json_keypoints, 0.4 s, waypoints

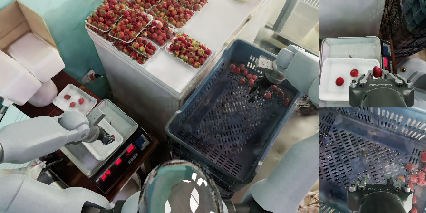R 526 -366 232, 4 20 -98, 96 -28 -2, 43. L 341 248 219, 20 -24 -95, -69 -72 3, 24. Camera -30 22 1277, 44 2 -90, 0 -100 -2
{"right": {"points": [520.9, -389.9, 349.0, 495.2, -356.8, 232.2, 555.9, -374.3, 231.0]}, "left": {"points": [316.8, 276.0, 333.0, 326.0, 231.8, 219.7, 356.4, 263.8, 218.2]}}

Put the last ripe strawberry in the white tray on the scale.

{"right": {"points": [520.6, -390.0, 349.1, 494.7, -356.8, 232.2, 556.3, -374.6, 231.1]}, "left": {"points": [314.8, 319.2, 290.4, 325.1, 276.3, 176.8, 354.3, 308.1, 175.6]}}
